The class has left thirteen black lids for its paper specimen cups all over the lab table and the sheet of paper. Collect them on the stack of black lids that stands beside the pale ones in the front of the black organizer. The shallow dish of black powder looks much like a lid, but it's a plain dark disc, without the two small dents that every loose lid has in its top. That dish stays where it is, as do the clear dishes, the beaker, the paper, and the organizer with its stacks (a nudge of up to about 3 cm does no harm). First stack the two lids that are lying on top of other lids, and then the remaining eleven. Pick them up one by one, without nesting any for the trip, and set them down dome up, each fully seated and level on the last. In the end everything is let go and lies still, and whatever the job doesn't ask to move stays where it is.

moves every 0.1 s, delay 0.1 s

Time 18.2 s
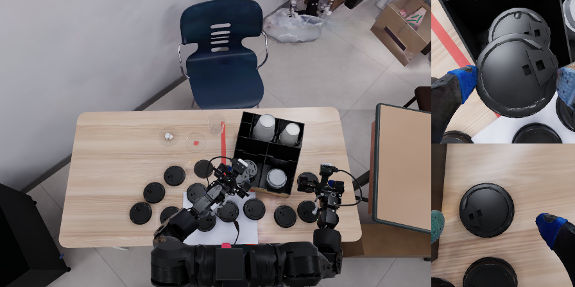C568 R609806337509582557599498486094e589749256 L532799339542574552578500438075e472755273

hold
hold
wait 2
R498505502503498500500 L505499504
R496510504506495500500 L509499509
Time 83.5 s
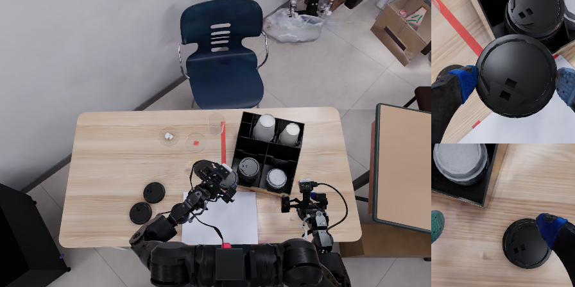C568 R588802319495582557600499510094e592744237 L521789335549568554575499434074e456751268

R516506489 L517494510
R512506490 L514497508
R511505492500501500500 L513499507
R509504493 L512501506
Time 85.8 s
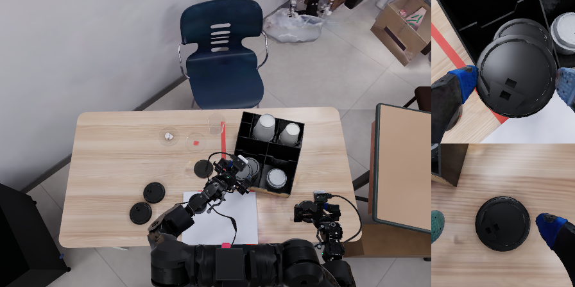C568 R601808312497581558600500505094e594740233 L534790342548569555575500434074e469752277

R506526495 L520502517
R503524496 L514507513
R500521498 L508510508
R497517500 L501513503
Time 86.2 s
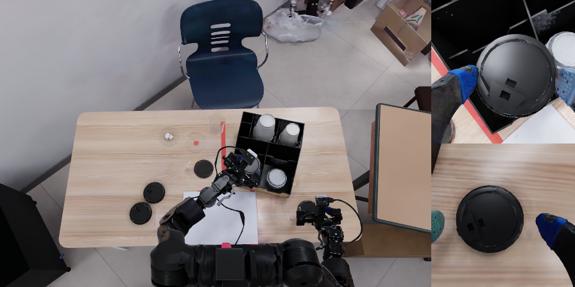C568 R604816310498582558600499505094e593742236 L541790348549568555575500434074e476751282

R496515500 L500512500
R496511500 L499509500
R497509500 L500508500
R497505500500500500469 L501506500e499497505
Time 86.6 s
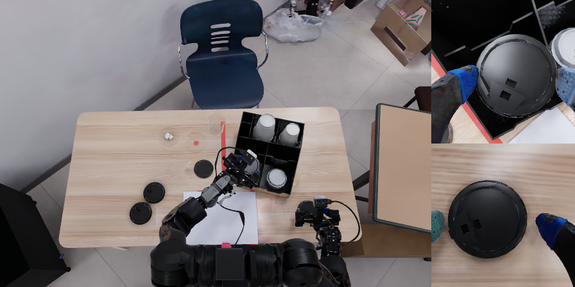C568 R604821310498582558600499505094e591745239 L541795349548568555575500434074e478751282

R496503500500500500469 L500504500e497496505
R496502501500500500481 L498501502500499500520
R496502501500499500488 L495500503500498500520
R496491500500499500488 L489491500500499501514
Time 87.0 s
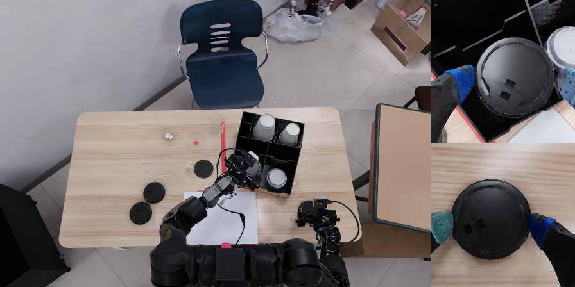C568 R604822310498582558600499505075e591745239 L543796348549568554575499433085e477751283

R496481500500500500488 L482482499
R498484501 L487486500
R501492503 L495494501
R501498501 L498499501
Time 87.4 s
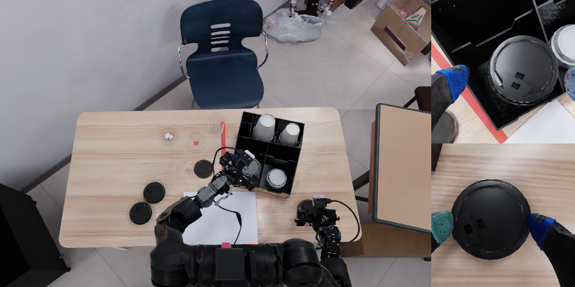C568 R602818310497581558600500505075e592744236 L539792347548568555574501433093e473750283

L497500502
L497500501
L497500501
L498500501
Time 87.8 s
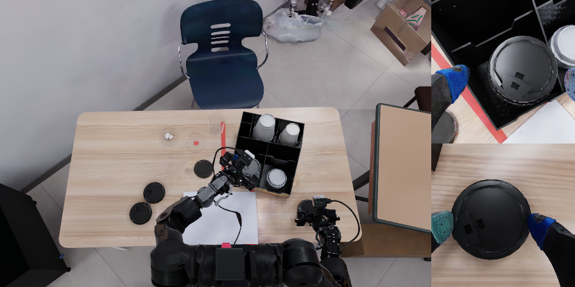C568 R602818310497582558600499505075e592744236 L539792347548569555575501434093e473750283

hold
hold
R499490501 L487499498
R498480501500499501490 L475498495
R496474505501497500490 L468501494500499500500
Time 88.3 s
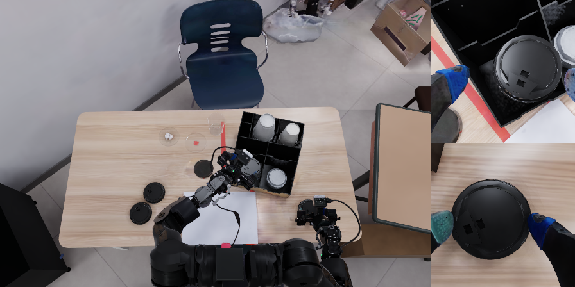C568 R602815310497582557600500505075e592743235 L535791348547568556576501435093e470750282

R493474505500497500490 L470504491
R488475508500497500490 L470505491499499500500
R487477510501497500490 L469505492
R483480513501497500490 L471504492499499500500
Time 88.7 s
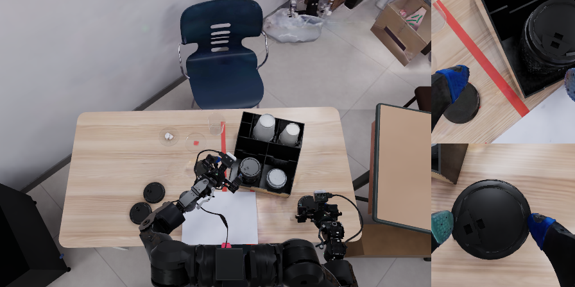C568 R599805312495582557600500509075e595739233 L521793345545570556577501436093e460749277

R482483513 L469505492
R478486515501497500490 L469505493500499500500
R476488517502497500490 L468506492500498500500
R475492517501497501490 L469506492499498500500
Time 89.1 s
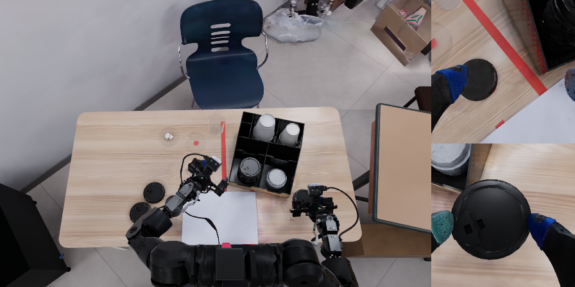C568 R593799317495582557599499511075e595740235 L507795342543571556579501439093e452747271

R475494517501497501490 L469506492
R475495517500497500490 L469505492500499500500
R474495516500497501490 L468506492499498501500
R473494517501497501490 L469507491
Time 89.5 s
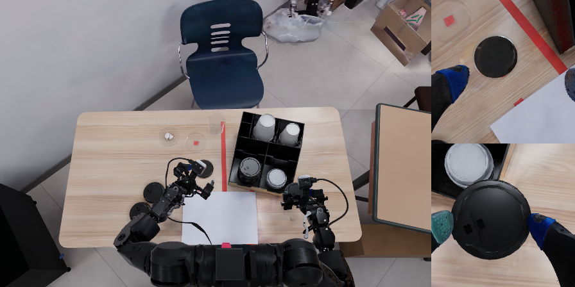C568 R584797323493582556599499514075e594743240 L494798339541572557581500441093e445743266

R474495517501497500490 L469506492500499500500
R473494517501497501490 L467507492499498501500e491493486
R474494517501497501490 L466508492e492494487
R474494517501497501490 L466507493499498500500
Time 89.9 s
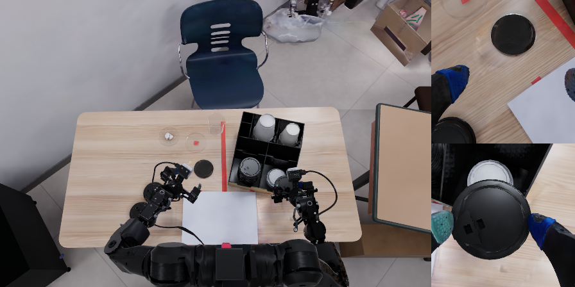C568 R575795329491582556598499517075e591747246 L482799336540572557582500442093e440740261

R474494517500497501490 L465508492499497501500
R475495516500497500490 L466508492
R475495517501497500490 L467508491498498501500
R476497515 L467507492498498501500
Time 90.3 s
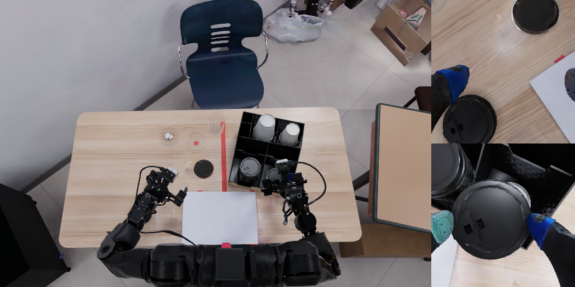C568 R565792336488581557598499522075e588750253 L468802333538573557583500445093e437736257

R479496513500498501490 L472506493499498500500
R484498510 L479505495
R488499509500498500490 L483505495
R488500507 L485504496
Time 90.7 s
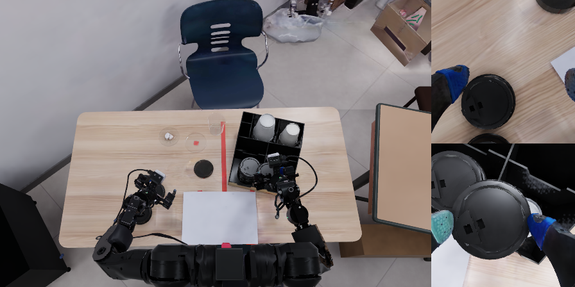C568 R558790340486581557597500524075e584752259 L458804330536574557585500447093e435734256

R489499506 L486504496499499501500
R491500505 L489503497
R493500504 L492502497
R493500504499499499490 L492502497
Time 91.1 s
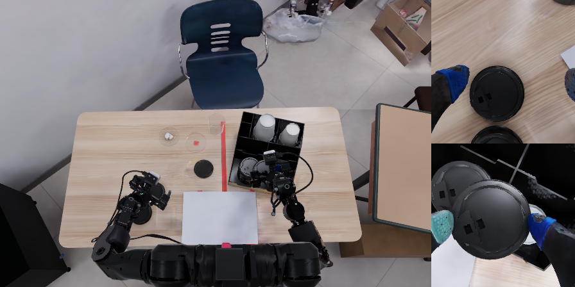C568 R555789342486581557597500524075e582753261 L453805330535574557585500448093e435733256

R493500503 L493502497
R493500504 L493502497
R494501503500499500490 L493502497499500500500
R495501502 L495502498
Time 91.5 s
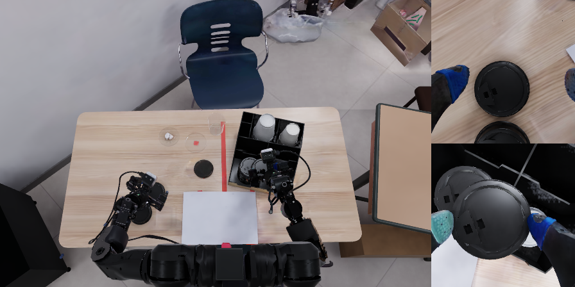C568 R553789344486582556597499525075e581753263 L450805329535574557586500448093e434733256

R497501501
R497501501
R497501501
R497501501
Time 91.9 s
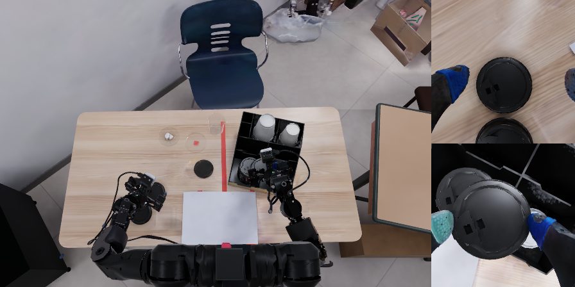C568 R553789344486582556597499525075e581753264 L449806328534575557586500449093e434733256

hold
hold
hold
R492501503 L497508500
R485501507 L493515500500499500500
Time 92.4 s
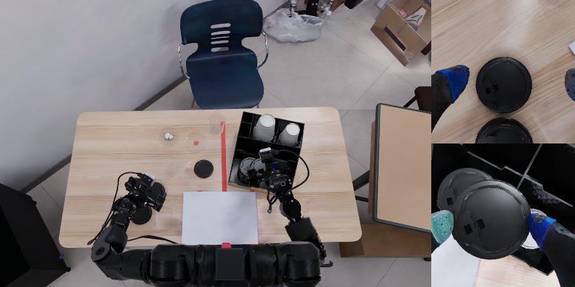C568 R552789344486582556597499526075e580753265 L449806328535575556585500448093e435733256

R478501510 L492522500
R477502511 L493525500
R482507507 L495523500
R490510504 L497519500
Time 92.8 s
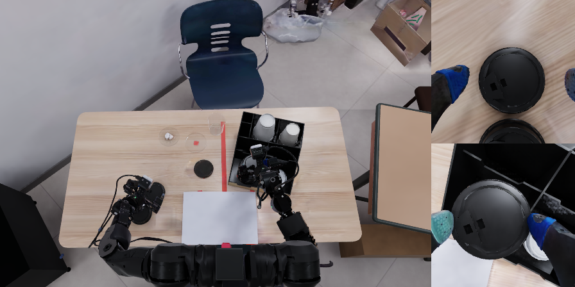C568 R543790348485581556597499526075e575754269 L446814328534575557586500449093e438738259

R498512501 L499515500
R499511501 L501514500
R500510500 L501510500
R500508499 L501508499
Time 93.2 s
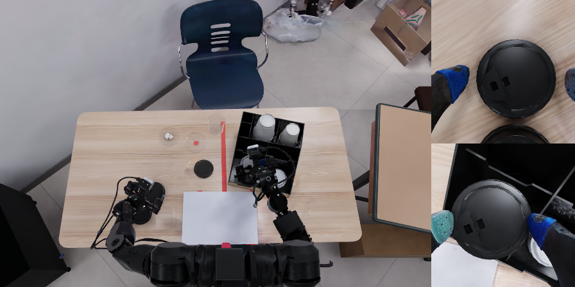C568 R542794349486582556597499525075e573754269 L445820328534575557586500449093e442742263

R500506499 L500504500500500500468
R499504499 L502503500500500500468
R499502499500500500521 L503501500500500500481
R500501499500500500521 L503501500500500500488e497496504
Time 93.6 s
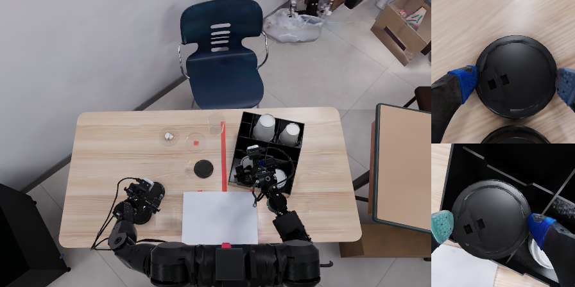C568 R542795349486581556597499525078e572754269 L444822328533575557586500450074e443742264

R503492497500500500514 L507489501500500500488e488488495
R507484495 L513479500499502501488
R506486497 L509481503
R504494500 L505493501
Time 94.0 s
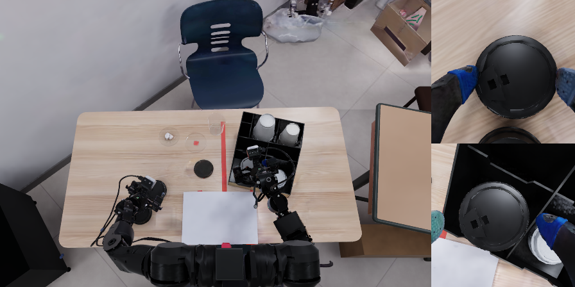C568 R542793348486582556596499526094e573754269 L447816329534575557586501449074e440739262

hold
hold
hold
hold
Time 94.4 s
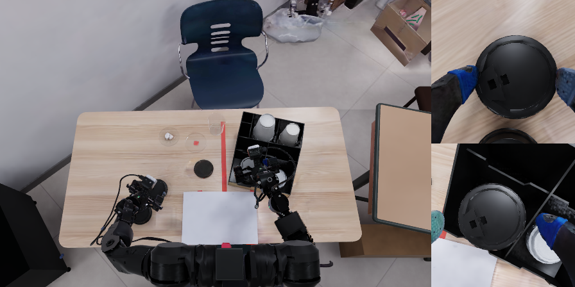C568 R542792348486581556596499526094e574754269 L448815329534574558586500448074e439738261

hold
hold
hold
R509497495 L511494501
